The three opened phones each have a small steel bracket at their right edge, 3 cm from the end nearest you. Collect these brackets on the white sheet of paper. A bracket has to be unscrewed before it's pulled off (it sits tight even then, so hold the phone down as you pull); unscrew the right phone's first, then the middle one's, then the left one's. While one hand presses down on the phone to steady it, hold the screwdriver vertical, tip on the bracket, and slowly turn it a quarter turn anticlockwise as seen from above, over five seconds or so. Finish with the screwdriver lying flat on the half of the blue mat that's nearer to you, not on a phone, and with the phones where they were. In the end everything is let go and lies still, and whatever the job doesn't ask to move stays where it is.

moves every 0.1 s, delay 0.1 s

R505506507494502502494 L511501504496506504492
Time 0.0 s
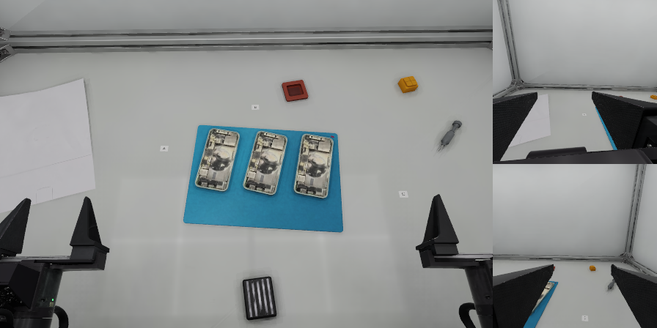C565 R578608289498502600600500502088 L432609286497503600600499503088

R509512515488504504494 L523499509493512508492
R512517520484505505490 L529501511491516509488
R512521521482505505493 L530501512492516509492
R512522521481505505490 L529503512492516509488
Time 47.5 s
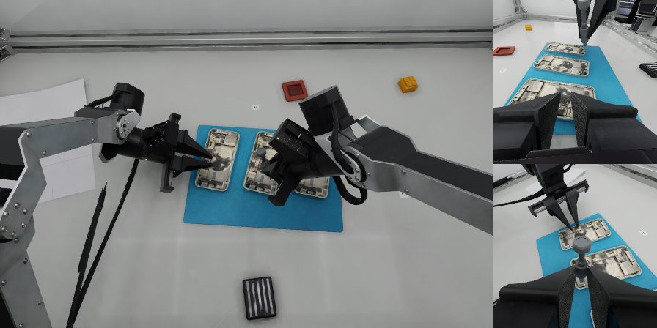C565 R507638310448581525553508585016 L478652319585553504503502400018

R484486506505517495490 L480491504504496498500
R484487506506517496490 L493487505504498498500
R484488504506517497490 L501485505504500498500
R484488505507517498490 L501485506505500498500
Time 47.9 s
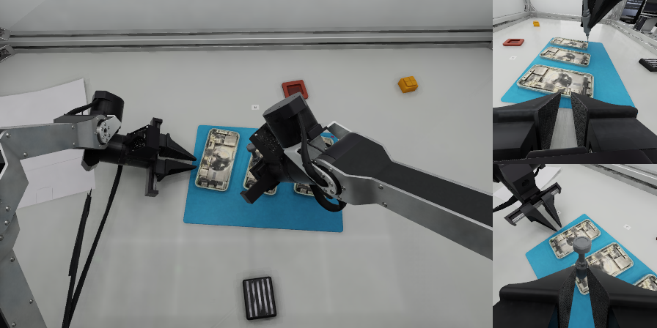C565 R503636312462584540573501568016 L472654318585553507507502400018

R484490505508517499490 L501485506504500498500
R484491505509517500490 L501485505504500498500
R484492505510516502490 L500489504503500499500
R483492504511516503490 L500494502
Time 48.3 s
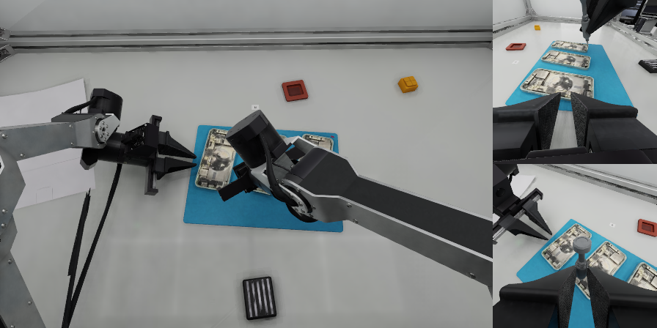C565 R499636312476581553588494548016 L473651319585551508507504400018

R484492505512516504490 L499497501
R483492505512516505490 L499498501
R483492505512515507490 L500498501
R483493505513515507490
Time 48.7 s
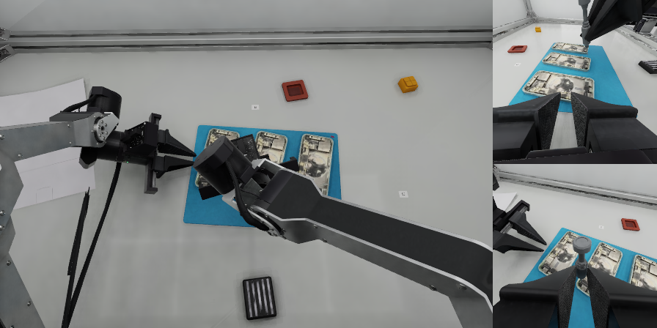C565 R495637313488573567597493525016 L473651319585551508507505400018

R485494505514515508490
R484495504514514508490
R486498504513512508490
R487499504511510508490
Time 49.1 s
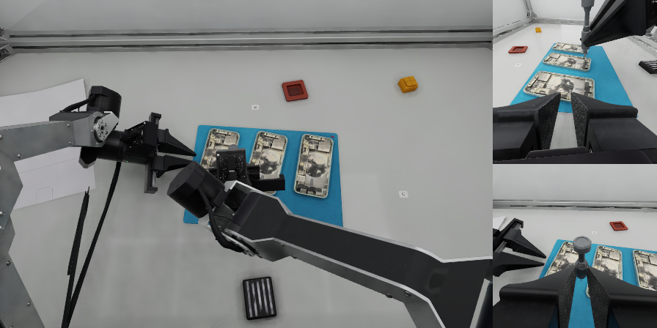C565 R491638314497561579600499504016 L473650319585551509507505400018

R489498504509509507490
R492495504507505505490
R493495504504502503490
R495496504503501502490
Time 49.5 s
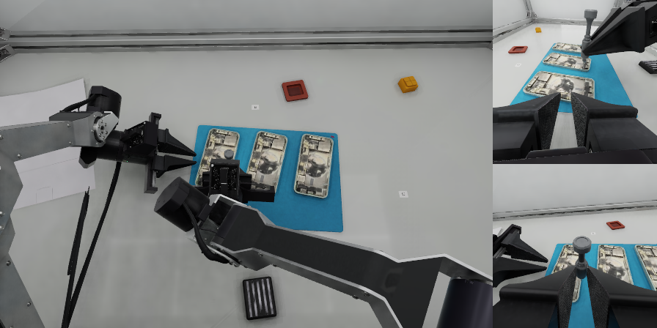C565 R489640314501556583600503497016 L473650319585551509507505400018

R496497504
R496496504502501501490
R496492505503501502490
R496490505503501503490
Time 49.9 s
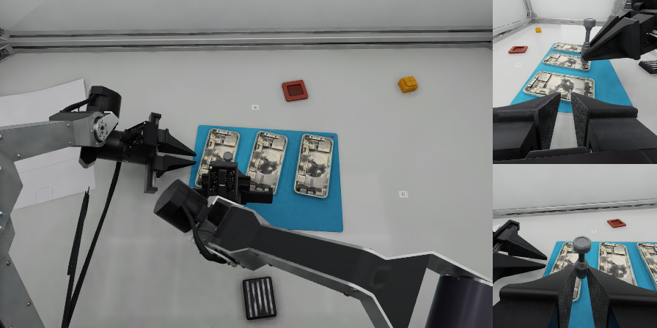C565 R489643314501557582600502497016 L473650319585551509507505400018

R497489504503501503490
R497489504503501502490
R497489504503501502490
R497492503502500502490
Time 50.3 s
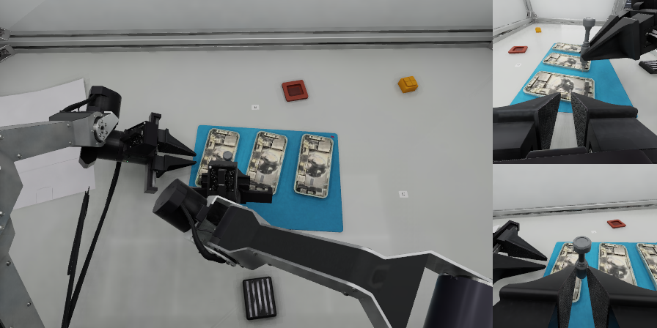C565 R489642315502556583600502497016 L473650319585551509507505400018

R499495502
R499497501
R500497501
hold
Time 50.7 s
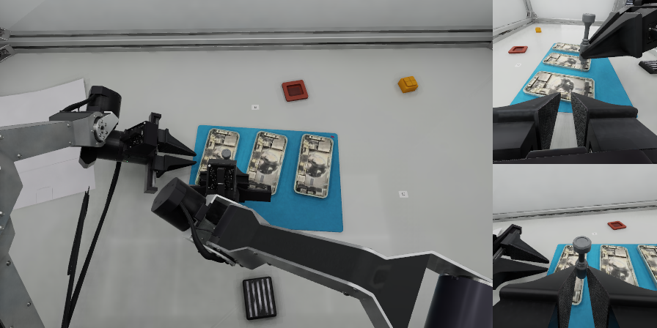C565 R488641315501555583600503497016 L473650319585551509507505400018

hold
hold
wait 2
R499505499 L510506501499500500500
R498508497499499499490 L520512503497500500500
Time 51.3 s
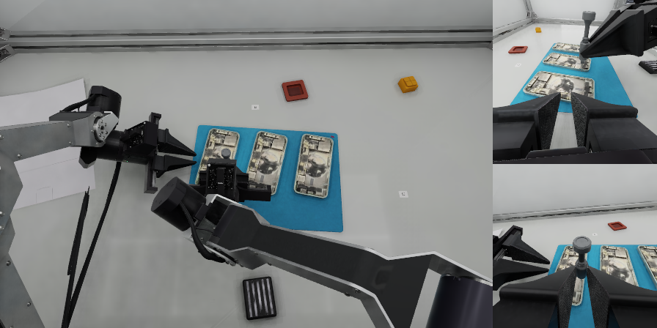C565 R488640315500555584600504497016 L473650320586551509508504400018

R499508497 L518512501
R500508498 L510515499
R500509498499500498490 L505516499497500501500
R500510499 L503517498496500501500
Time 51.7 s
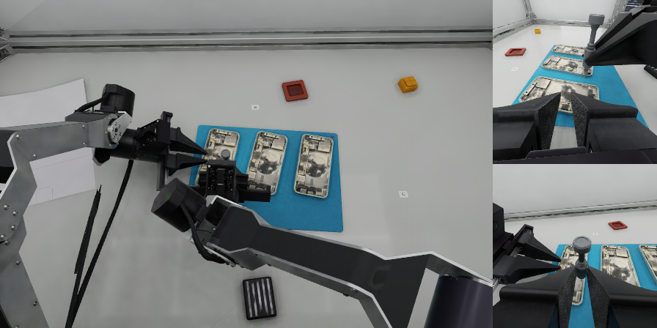C565 R488642315500555584600503497016 L479652321586550508507504400018

R499509499 L502517497496500501500
R499508499499500498490 L499518496496499502500
R499507500 L498519494495499503500
R499505499 L498517494496500503500
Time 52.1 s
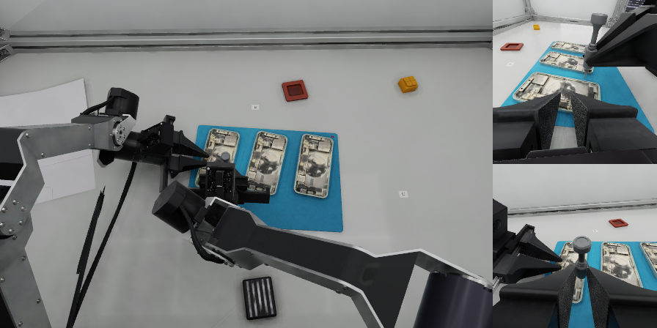C565 R488644315501556583600502497016 L479655320585552507507501400018

R501506498499500498490 L499514495497500502500
R503507497498499498490 L500511496497500501500
R503509496498499498490 L500510496497500501500
R504511495497499497490 L500510496
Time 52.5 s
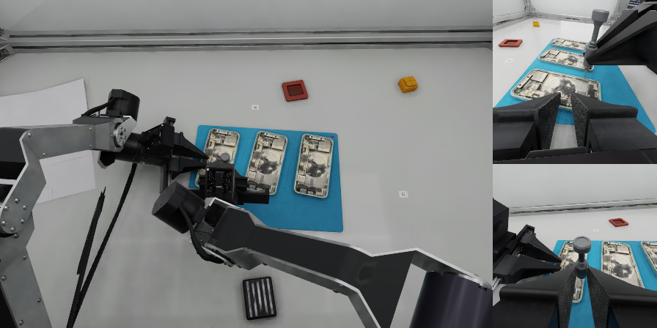C565 R488645315501556583600502498016 L479655320585552507507500400018

R504513495496499496490 L500510496
R505515494496499496490 L500510497
R505514494496499496490 L500510496
R505514495496499496490 L500510497
R505514494496499496490 L500510497
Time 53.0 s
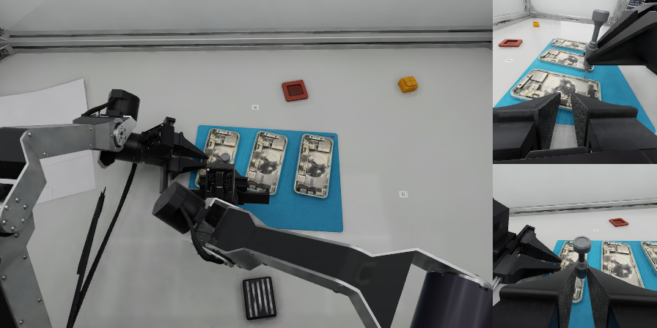C565 R488645315501556583600502498016 L479656320585552506507500400018

R505514494496499496490 L499509496
R505514494496499496490 L499509496
R505514494496499496490 L500509497
R505513495496499496490 L500509497
R504513495496499496490 L500509497
R504513495497500496490 L500509497
R504513495497500497490 L500509497
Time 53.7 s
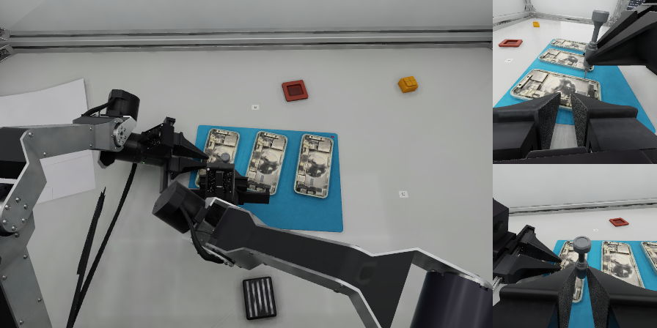C565 R488645315501556583600501498016 L479656320585552506507500400018

R504513495497499497490 L499509497
R504512495497499496490 L499509497
R504513495497499497490 L500509497
R504513495497499497490 L500509497
R504512495497499497490 L499509497
R504512495497499497490 L500509496
R506513494497495496490 L500509497
R508513494496492496490 L500509497
R508513494496490497490 L499509496
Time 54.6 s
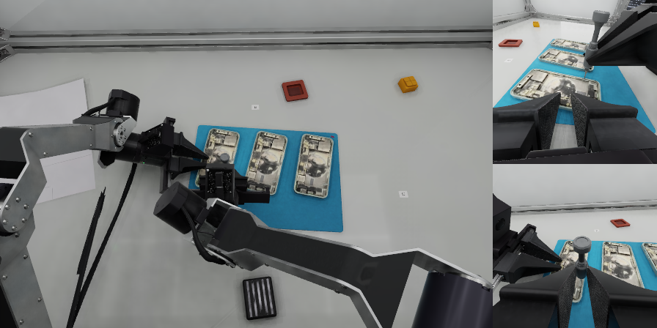C565 R488645315497556583600501503016 L479656320585552506507500400018

R508512495496490497490 L499509496
R509512494497490497490 L500509497
R509512495497490497490 L500509497
R509512495497490496490 L500509497
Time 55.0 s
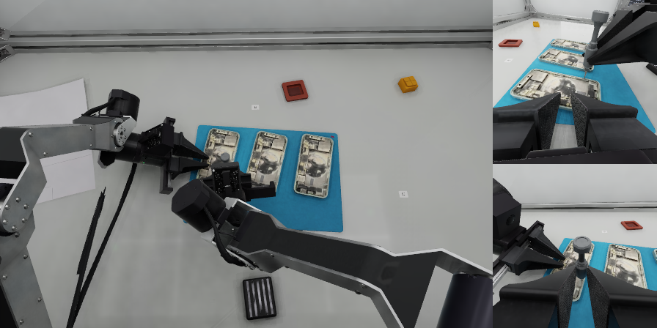C565 R488645315485556582599502517016 L479656320585552506507500400018

R508512495497491496490 L499509496
R509512495497491496490 L500509496
R509512495497491496490 L500509497
R509512495497491497490 L500509496
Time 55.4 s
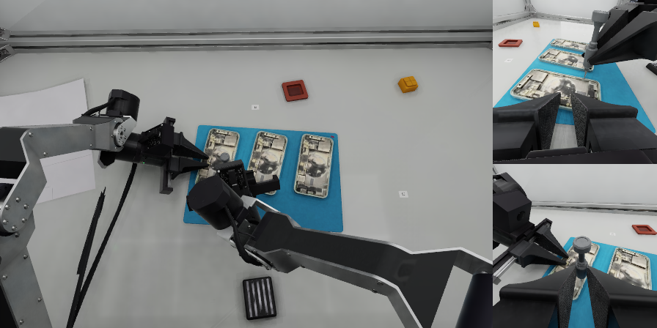C565 R487645314474556579595501530016 L479656320585552506507500400018

R509512495497491496490 L499509496
R509512495497491496490 L500509496
R509512495497491496490 L500509496
R509512495497491497490 L499509497
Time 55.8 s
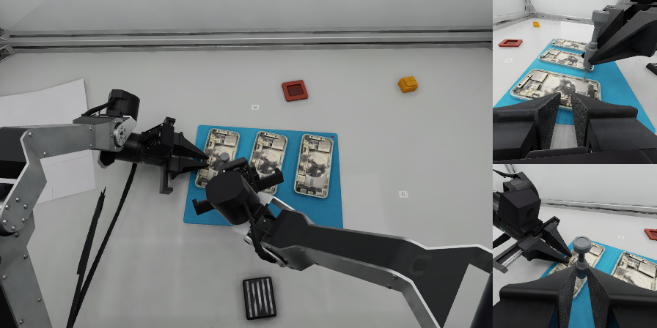C565 R487645314463556575590501543016 L479656320585552506507500400018

R509512495497491497490 L499509496
R509512496497491496490 L500509497
R509512496497491496490 L500509497
R509512496497492496490 L500509497
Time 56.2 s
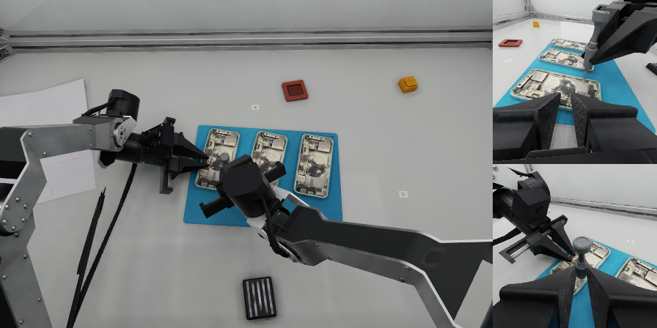C565 R487645314453556569583501556016 L479656320585552506507500400018

R509512496496492497490 L499509496
R508512496496492497490 L500509496
R508512496497491497490 L500509497
R508512496497491496490 L499509496
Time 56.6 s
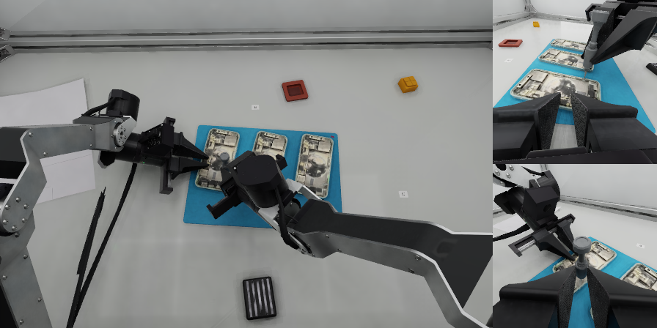C565 R487645314444556561574501567016 L479656320585552506507500400018

R508512496497492497490 L499509496
R508512496497492497490 L500509497
R508512497497492497490 L500509497
R508512497497492497490 L499509497
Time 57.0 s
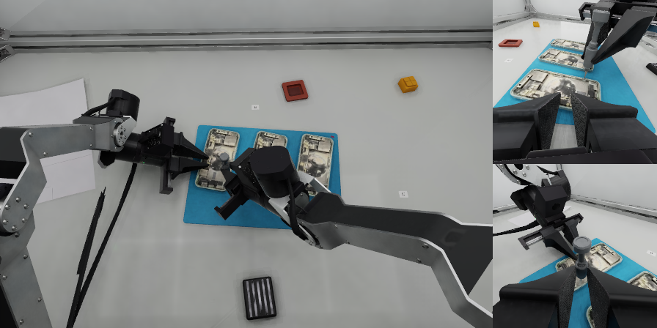C565 R487645313436555553564501577016 L479656320585552506507500400018

R508512497497492496490 L499509496
R508511498496492496490 L499509497
R507512498496492497490 L500509497
R507512499497493497490 L500509497
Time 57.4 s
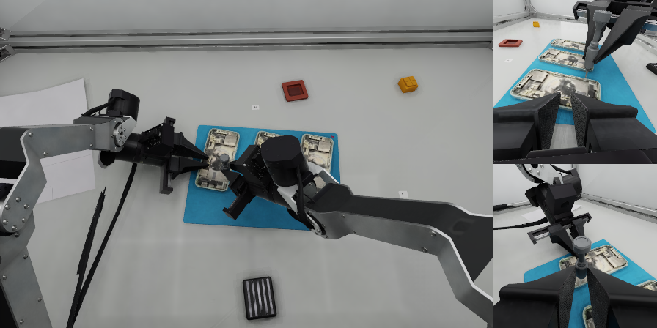C565 R487645313429556543553501585016 L479656320585552506507500400018

R507512499497493497490 L500509497
R506511499496492497490 L499509496
R506511500496492497490 L499509496
R506512500497493496490 L499509497
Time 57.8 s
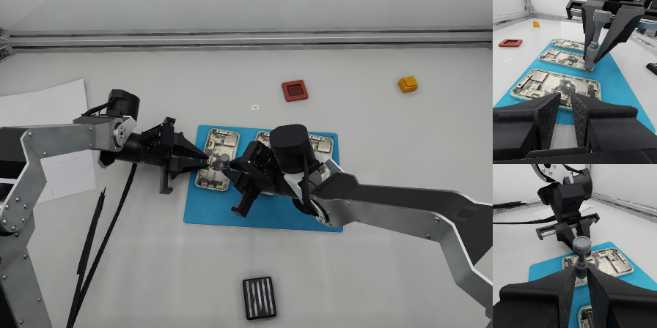C565 R488645312423555533540501592016 L479656320585552506507500400018

R506511499497493496490 L500509497
R506511499497493497490 L500509497
R506511500497492497490 L499509497
R506512500497492497490 L499509496
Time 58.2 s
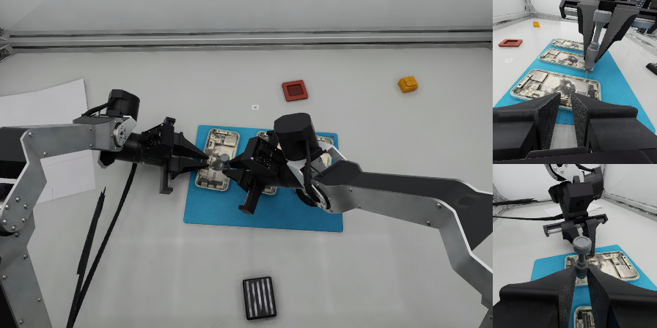C565 R488645312420555523527500596016 L479656320585552506507500400018

R505512500496493497490 L499509497
R505511500496493497490 L499509497
R505512500497493496490 L500509497
R505511500497492496490 L499509497
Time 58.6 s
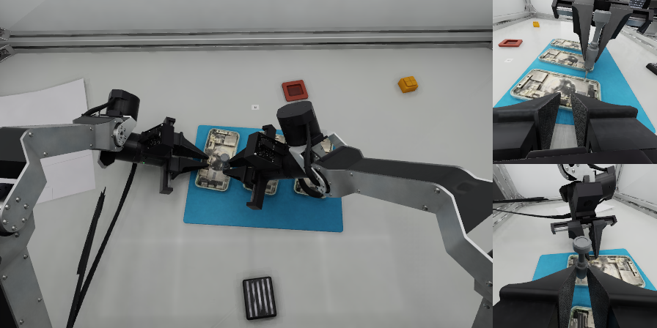C565 R488645312417555511514501599016 L479656320585552506507500400018

R504512500497492496490 L500509497
R504512501497493497490 L499509497
R504512501497493497490 L499509497
R505512499497492496490 L500509497
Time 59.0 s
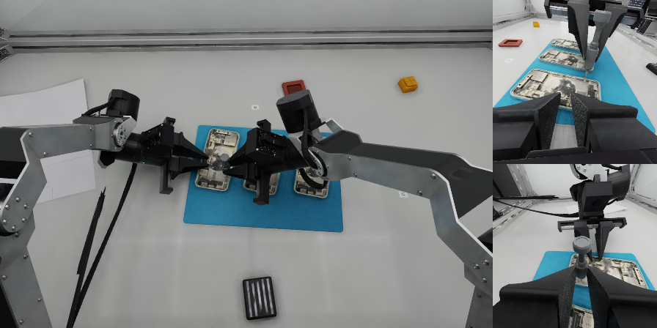C565 R488645312417555499500501600016 L479656320585552506507500400018

R505513497497492495490 L500509497
R505513497497497495490 L499509497
R505513498496501496490 L499509496
R505513498497502496490 L500509497
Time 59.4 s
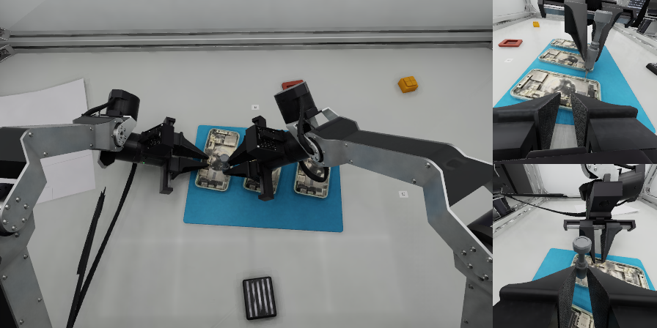C565 R488645312417556493491500600016 L479656320585551506507500400018

R505513498497502496490 L500509497
R505513498497502496490 L499509497
R505513498497502496490 L499509496
R505513498497502496490 L500509497
R505513498497502495490 L499509497
R505513498497502495490 L499509497
R505513498497502495490 L499509497
R505513497497502496490 L500509497
R505513498497502496490 L499509497
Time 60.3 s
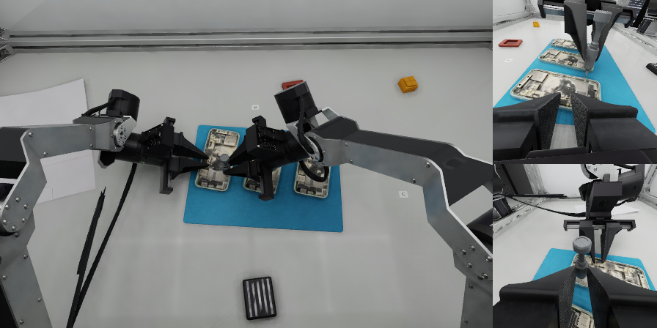C565 R488645312417555493491500600016 L479656320586551506507500400018

R505513497497502496490 L499509497
R502503500500501498490 L501501500501500501500
R499492503502501500490 L502492503503501499500
R500485502503501501490 L502485502505501499500
R500478502505501502490 L502478502506501499500
R505474502503504495490 L503479501505500500500
R509470502502506488490 L503482503504500500500
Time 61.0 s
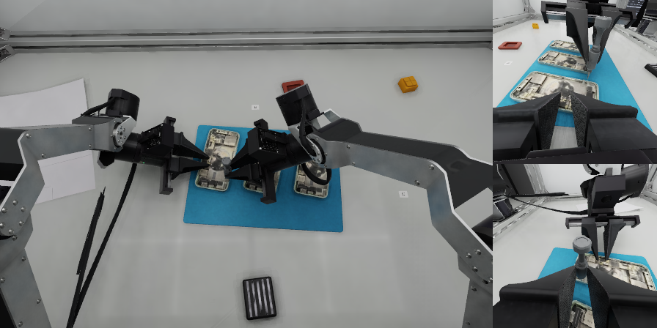C565 R490644309419559492493504600016 L479653320586551507507502400018

R510471502502506485490 L504488501
R509473502502506485490 L504489501
R510479502502506484490 L504488502502500501500
R510482502502505484490 L504488503
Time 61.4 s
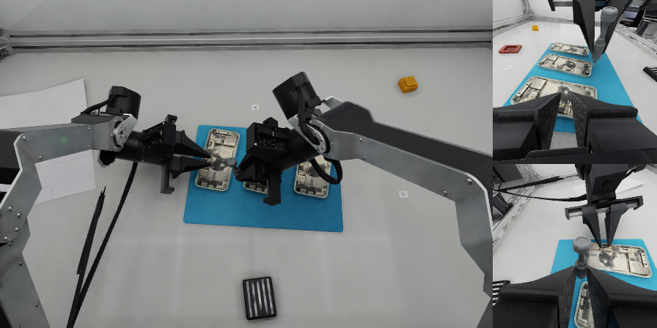C565 R496640306436577493502511599016 L481652319585552506507501400018

R509484502503503484490 L503488503
R509486502503502484490 L501489503
R509488501503502483490 L500489504
R510490501503502483490 L500490504
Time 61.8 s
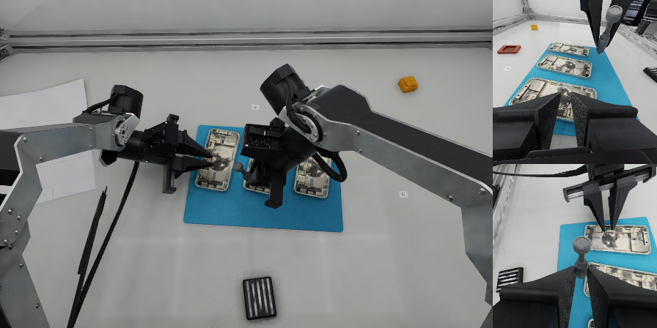C565 R503638303458590493508512599016 L481652319585553506506501400018

R509491501504500483490 L500490503
R510494501504499483490 L500490503
R509495501504499483490 L500493502
R509497501504498483490 L500497501
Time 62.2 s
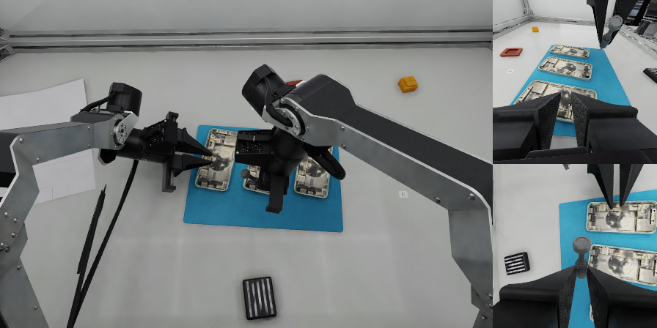C565 R509639300483598492511510599016 L481650319585552507506503400018

R509498501505497483490 L500498501
R509499501505496483490 L500498501
R509500500506495483490
R508501501506495483490
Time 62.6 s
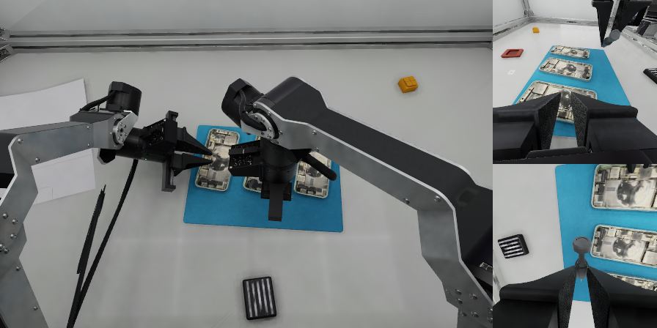C565 R515641298509599493507506600016 L481649319585552507506503400018

R508502500506494483490
R508504500506493484490
R508506500507492484490
R509507500507492484490
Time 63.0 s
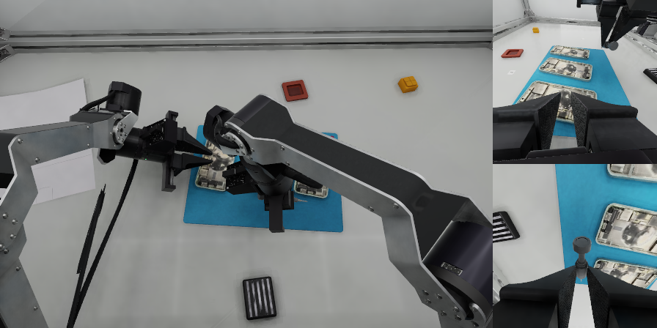C565 R520644296534594499500501600016 L481649319585552507506503400018

R508510499506492486490
R507512500506492488490
R504511501506493491490
R499510504505496496490
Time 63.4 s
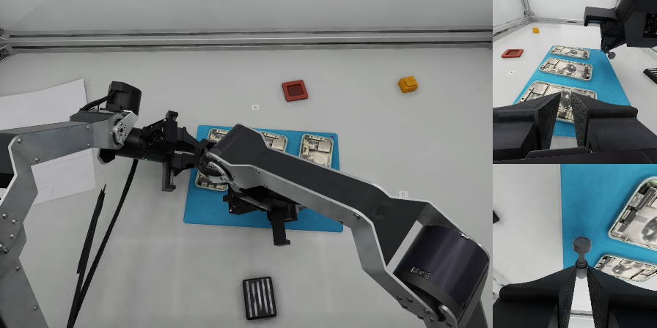C565 R525649293552585506490500599016 L481649320585552507507504400018

R495508507504499499490
R494506509504500501490
R494504509503499501490
R494503509503499501490
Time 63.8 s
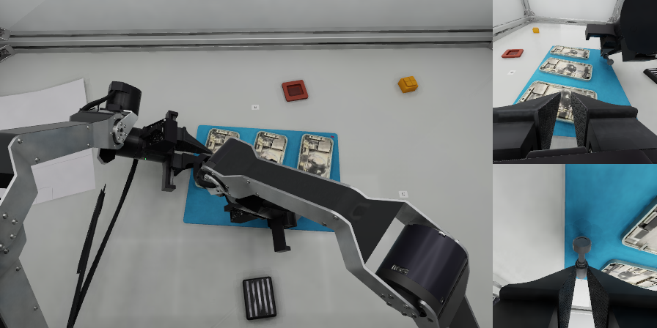C565 R526653292555583505489502599016 L481649320585552507507504400018

R494503510504499501490
R494504510504499501490
R494501510504500502490
R493498509504500503490
